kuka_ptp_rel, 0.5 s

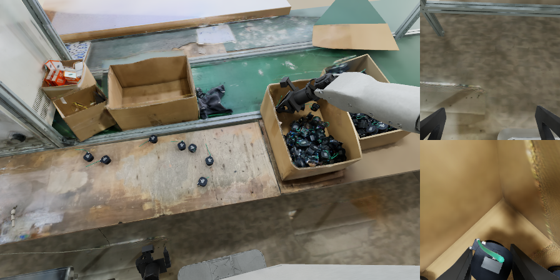R joints -60 -53 90 59 -58 -19 38, 687 -375 118, 32 48 -82, 71 -70 -13, 36. L joints -28 5 3 -68 4 -4 4, 261 288 -215, 69 0 -72, 1 -100 0, 89. Torso joints -155. Base. Head -12 58. Camera 167 47 837, 50 -10 -86, -21 -98 -1

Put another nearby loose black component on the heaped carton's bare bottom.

R: PTP_REL {A1 2.89, A2 4.79, A3 0.73, A4 -8.24, A5 -0.24, A6 4.27, A7 1.29}
R: GRIP(0.2)
